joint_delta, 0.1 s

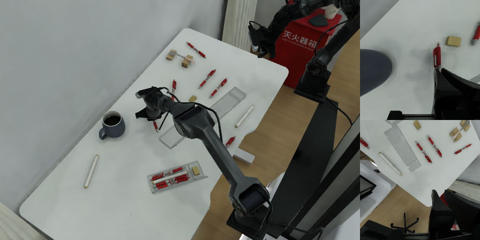R joints -8 78 -28 0 29 -52, 231 -338 217, 25 -4 -97, 67 -71 20, 23. L joints -22 156 -119 -7 39 24, 510 61 44, 24 -22 -95, -68 -73 0, 10. Camera -26 742 1232, 30 -50 -82, -86 -51 0

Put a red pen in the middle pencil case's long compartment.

R500500500500500500501 L507472521449548655490
